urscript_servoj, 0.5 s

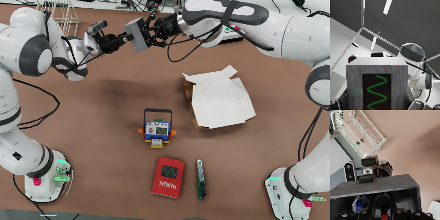R joints 18 28 35 -94 60 151 34, 476 140 362, -2 87 -49, -59 -41 -70, 24. L joints -35 25 23 -131 -121 61 118, 483 164 370, 2 -87 50, -87 23 43, 73. Camera -200 1 1110, 43 3 -90, 8 -100 1
servoj([0.3167, 0.4855, 0.6051, -1.6461, 1.0414, 2.6335, 0.5971]) # right
rq_move(186) # right
servoj([-0.6095, 0.4400, 0.3934, -2.2838, -2.1127, 1.0605, 2.0662]) # left
rq_move(44) # left

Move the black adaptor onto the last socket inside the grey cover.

servoj([0.2392, 0.3607, 0.6101, -1.7431, 1.0862, 2.5672, 0.5673]) # right
rq_move(185) # right
servoj([-0.6093, 0.4401, 0.3935, -2.2838, -2.1136, 1.0612, 2.0651]) # left
rq_move(159) # left
